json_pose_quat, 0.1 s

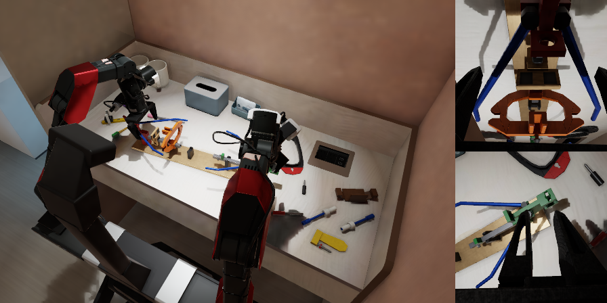R 374 -235 201, 71 4 -71, -24 -93 -29, 19. L 341 223 97, 3 -17 -98, 98 17 0, 101. Camera -192 -428 854, 57 35 -74, 52 -85 0
{"right": {"position": [0.374, -0.235, 0.201], "rotation": [0.093, -0.908, 0.170, -0.371], "gripper": 0.019}, "left": {"position": [0.341, 0.223, 0.097], "rotation": [0.067, 0.641, 0.763, -0.056], "gripper": 0.101}}

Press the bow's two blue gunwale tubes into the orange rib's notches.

{"right": {"position": [0.374, -0.234, 0.201], "gripper": 0.020}, "left": {"position": [0.340, 0.222, 0.091], "rotation": [0.069, 0.642, 0.762, -0.054]}}
